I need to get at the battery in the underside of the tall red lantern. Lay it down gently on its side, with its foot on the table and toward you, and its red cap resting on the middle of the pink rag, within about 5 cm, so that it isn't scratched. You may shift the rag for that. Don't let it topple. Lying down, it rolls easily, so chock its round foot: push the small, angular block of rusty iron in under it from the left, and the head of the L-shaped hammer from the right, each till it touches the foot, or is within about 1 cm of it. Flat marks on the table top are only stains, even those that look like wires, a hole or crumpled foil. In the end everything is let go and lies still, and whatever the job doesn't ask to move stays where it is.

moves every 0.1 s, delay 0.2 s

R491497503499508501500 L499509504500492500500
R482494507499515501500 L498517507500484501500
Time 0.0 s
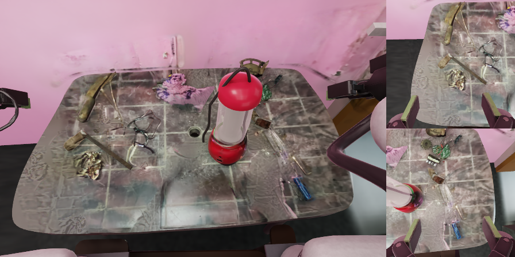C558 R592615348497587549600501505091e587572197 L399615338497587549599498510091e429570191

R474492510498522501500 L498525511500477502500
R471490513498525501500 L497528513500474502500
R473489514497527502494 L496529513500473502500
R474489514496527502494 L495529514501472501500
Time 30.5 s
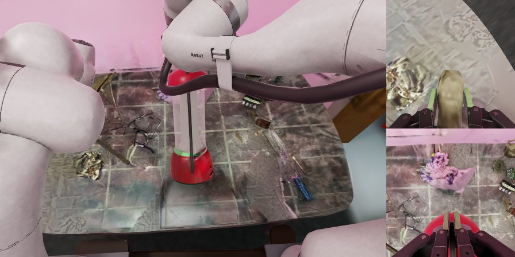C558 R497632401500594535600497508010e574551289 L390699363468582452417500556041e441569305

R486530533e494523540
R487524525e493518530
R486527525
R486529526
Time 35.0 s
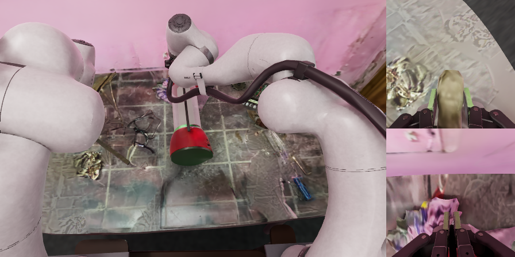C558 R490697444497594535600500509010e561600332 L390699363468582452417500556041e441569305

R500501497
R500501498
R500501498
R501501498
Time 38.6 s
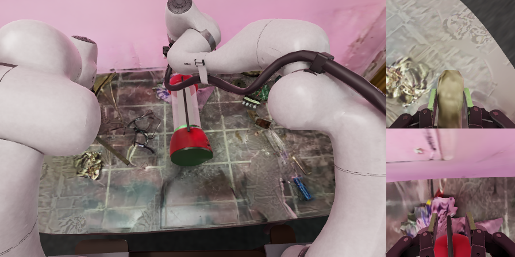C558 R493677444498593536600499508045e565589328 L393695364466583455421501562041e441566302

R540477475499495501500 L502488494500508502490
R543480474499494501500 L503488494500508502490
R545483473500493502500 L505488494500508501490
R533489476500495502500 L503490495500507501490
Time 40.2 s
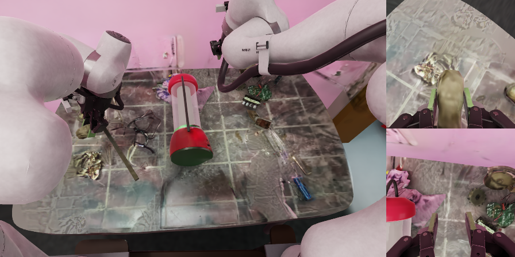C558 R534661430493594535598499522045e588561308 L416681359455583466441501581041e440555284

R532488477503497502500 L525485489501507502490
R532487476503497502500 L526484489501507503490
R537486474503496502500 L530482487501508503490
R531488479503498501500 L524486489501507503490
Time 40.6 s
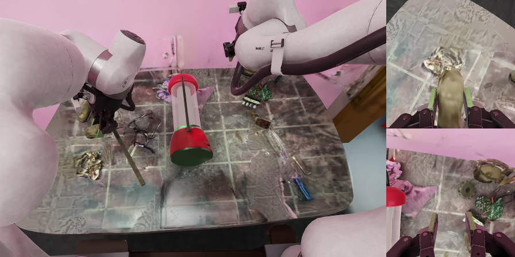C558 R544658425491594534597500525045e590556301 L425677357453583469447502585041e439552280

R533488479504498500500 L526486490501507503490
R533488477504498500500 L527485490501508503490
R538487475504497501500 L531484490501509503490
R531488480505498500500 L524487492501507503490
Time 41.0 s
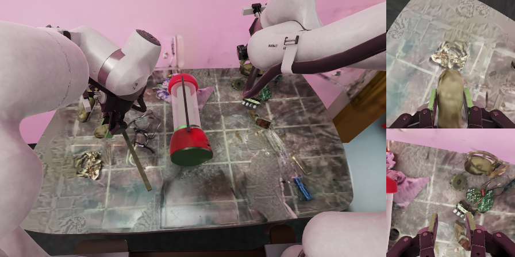C558 R554656419489594533596501527045e591552293 L434673355451583473454502589041e438551277

R534487480505498499500 L526487492501507503490
R535487479505498499500 L528486494501507503490
R540485476505498500500 L533485494501509504490
R533487482505499499500 L526487497502507504490
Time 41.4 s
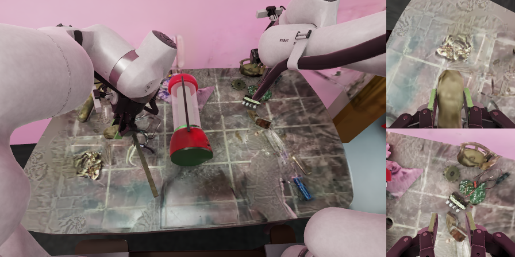C558 R564654413486593533595503531045e587548284 L445669352450583477461502592041e438550274

R536486481505499498500 L529487498502507504490
R537486479504499498500 L531487499502507504490
R542485476504498498500 L536486499502508504490
R535487481503499498500 L529488500501506504490
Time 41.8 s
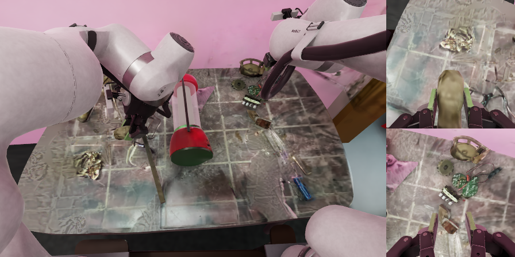C558 R574652407485593535594503533045e583546277 L454667350448583481468502595041e439549272

R537486480503499498500 L532489501501505504490
R537486479503499498500 L535491501501503504490
R542485476504498499500 L541492501501502504490e533510499
R533486482504499499500e491498479 L534496501501501504490e532510499
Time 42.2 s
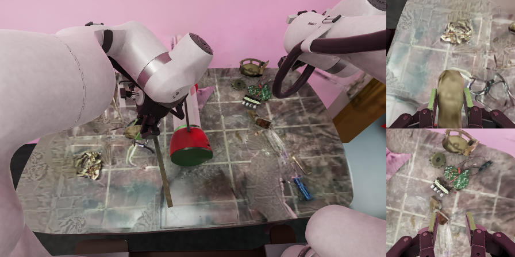C558 R583650403485593535594502534045e579546272 L462663349447583484474501596041e441550271

R533486481504499499500e492498479 L537498502501502504490
R532486480503498500500 L539499504501502504490
R535486477503497500500 L544498505501502504490
R528487482504498500500 L535498506501501504490
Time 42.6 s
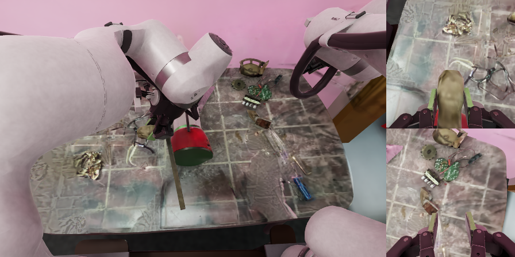C558 R594648397485593535593501536045e578545268 L472662348447584486476501597041e446551270

R529486482504498500500 L537499506501501504490
R530486480504498500500 L540500505500502504490
R536486477504498500500 L546501504500502504490e544523501
R528488483504499500500 L537501505500502504490e540521500
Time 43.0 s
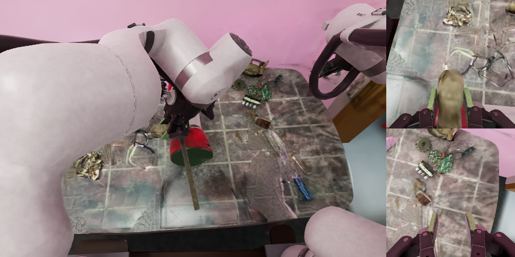C558 R604646392484592535592501538045e577545264 L482661349447584487478501597041e452554271

R531487482504498500500 L539502505500503504490
R533487481504498500500 L541502507501503504490
R539486478504498500500 L545501507501504504490
R531488483504499500500 L536501508501503504490
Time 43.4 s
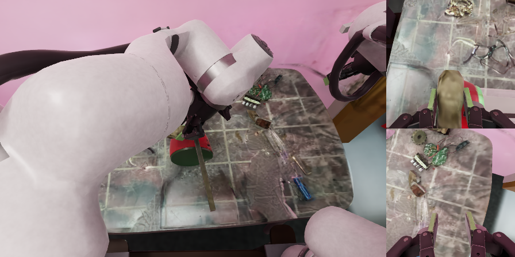C558 R613644386483592535591501540045e577545261 L493661348447584488479501598041e459557271

R531488482504498500500 L538502507500503504490
R532488482504498500500 L541502506500503504490
R538487479504498500500 L547502506500504504490
R531488484504498500500 L538503506500503504490e536531501
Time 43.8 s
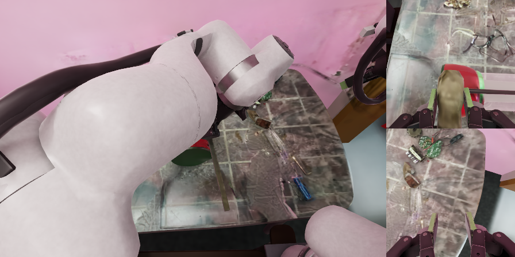C558 R623642381483592535591501542045e577545260 L503661349446583489481500598041e466562272

R520490491503499500500 L541505506500504503490e538535502
R509491499503499500500 L543506507500504503490
R504492503503499500500 L546505507501504504490
R504492504503499500500 L548513508501505504490
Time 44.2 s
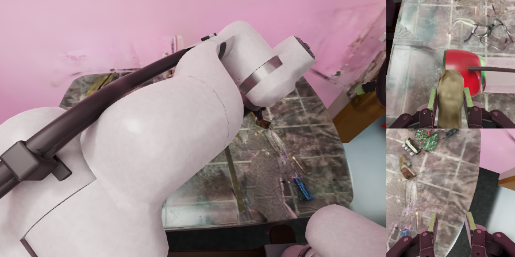C558 R630641376482592536590502543045e577545259 L515661349446584490484501599041e473568273

R504492504503500499500 L549522508502505504490
R504493504 L545527507501505504490
R504495503 L535537508501504504490
R503497502 L526545509501502503490e530550509
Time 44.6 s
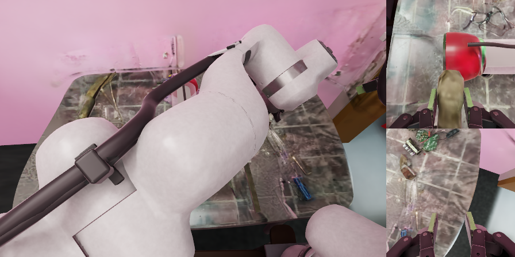C558 R630639376482591536590501544045e577545258 L527664349445583492487501599041e481577274

R502499501 L518543509e525544507
L512546510
L508547512502502502490
L506544511502503502490
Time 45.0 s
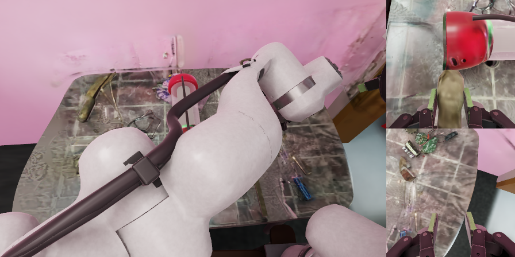C558 R630638377482591538590500544045e577545258 L532676349444582491487502599041e487586276

L505546510502502501490
L504548510502502501490
L504545510
L503542509
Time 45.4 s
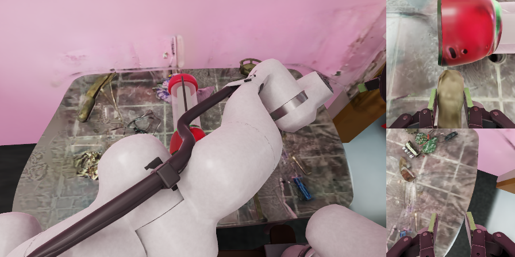C558 R630638377482591538590500544045e577545258 L532690350443582492488501599041e490594277

L504538507e511528500
L505532507e510526499
L505525507
L504521508503502501490
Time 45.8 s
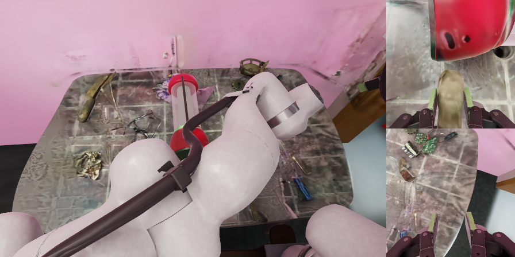C558 R631638377482591538590500543045e577545258 L532699350444582491487502599041e492598278

L504517508503503501490
L504516507503503501490
L503515507502502501490
L503515506502502501490
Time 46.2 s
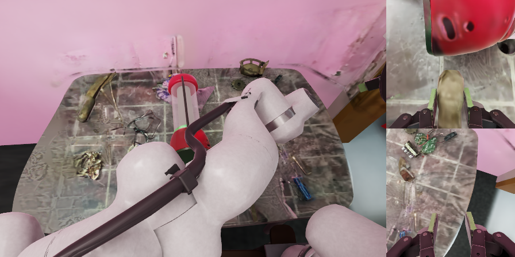C558 R631638377482591538590500543045e577545258 L532704351444582491487502599041e493601278

L503516507502502501490
L503515507503502501490
L503512507503502501490
L503510507502502501490
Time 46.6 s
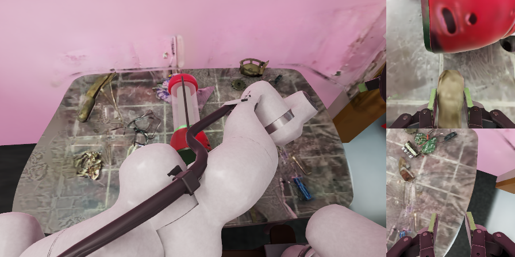C558 R631638377482591538590500543045e577545258 L533707351444582491487502599041e493602278

L503507507502502501490
L503506507
L502506507
L502507506
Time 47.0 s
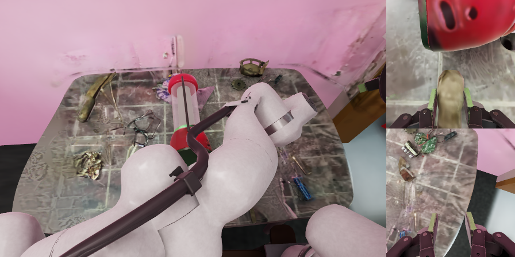C558 R631639377482591538590500543045e577545258 L533707351444582492488502599041e494604279

L501506506
L501505504
L501503502
hold
